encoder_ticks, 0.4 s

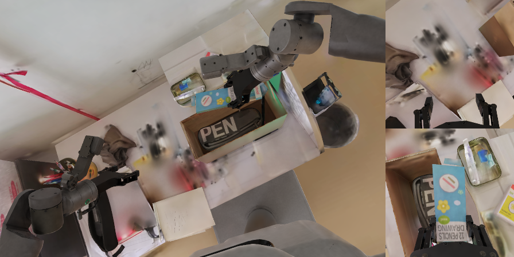R joints 82 53 -98 -105 53 37 33, 402 -72 228, 11 55 -83, 98 -19 0, 48. L joints -93 95 112 -124 -85 51 -1, 320 293 193, 29 -30 -91, -50 -86 12, 72. Camera 156 -52 883, 29 15 -95, -32 -92 -24
2981,2653,936,852,2651,2470,2425,48,994,3133,3327,639,1081,2625,2032,72

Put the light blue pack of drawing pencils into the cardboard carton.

2990,2629,913,854,2606,2435,2472,5,1009,3222,3338,640,1094,2618,2041,72
